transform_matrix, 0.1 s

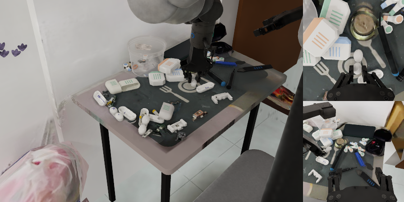R 254 -219 162, 79 14 -59, 16 -99 -2, 72. L 357 -48 23, 16 -13 -98, -64 -76 -1, 18. Camera -119 650 579, 54 -58 -61, -73 -68 0
right matrix: 0.587 0.159 0.793 0.254 0.079 -0.987 0.140 -0.219 0.805 -0.020 -0.592 0.162; gripper: 0.072
left matrix: 0.748 -0.644 0.160 0.357 -0.632 -0.765 -0.126 -0.048 0.203 -0.007 -0.979 0.023; gripper: 0.018

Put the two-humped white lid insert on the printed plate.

left matrix: 0.752 -0.638 0.166 0.358 -0.625 -0.770 -0.131 -0.049 0.211 -0.005 -0.977 0.018; gripper: 0.031
